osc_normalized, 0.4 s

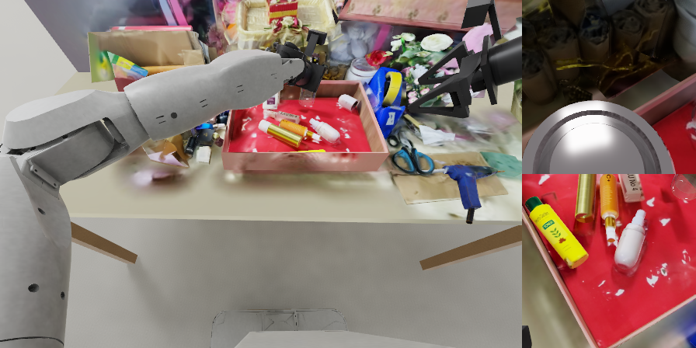R 500 -239 224, 39 58 -72, 84 -55 1, 89. L 757 -95 97, 66 -48 -58, -58 -81 0, 48. Base. Head 0 55. Camera 158 62 459, 57 0 -82, -1 -100 -1

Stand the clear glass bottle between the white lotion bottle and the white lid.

[0.000, 0.000, 0.000, 0.000, 0.000, 0.000, -0.98, -0.003, -0.008, -0.047, -0.003, -0.003, 0.008, -0.55, 0.000, 0.000, 0.000, 0.000, 0.000]
